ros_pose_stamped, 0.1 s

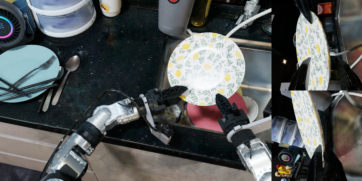R 455 -26 111, 75 64 -14, 20 -43 -88, 5. L 437 65 92, 74 -67 5, 11 5 -99, 40. Camera 74 11 618, 49 27 -83, 48 -88 0
right_pose: {position: {x: 0.4548, y: -0.0255, z: 0.1111}, orientation: {x: -0.742, y: 0.145, z: -0.408, w: 0.512}}
right_gripper: {position: 0.0048}
left_pose: {position: {x: 0.4371, y: 0.0646, z: 0.0920}, orientation: {x: -0.242, y: 0.647, z: -0.644, w: 0.330}}
left_gripper: {position: 0.0396}

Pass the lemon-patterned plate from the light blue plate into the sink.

right_pose: {position: {x: 0.4542, y: -0.0253, z: 0.1140}, orientation: {x: -0.737, y: 0.147, z: -0.410, w: 0.517}}
right_gripper: {position: 0.0000}
left_gripper: {position: 0.0398}
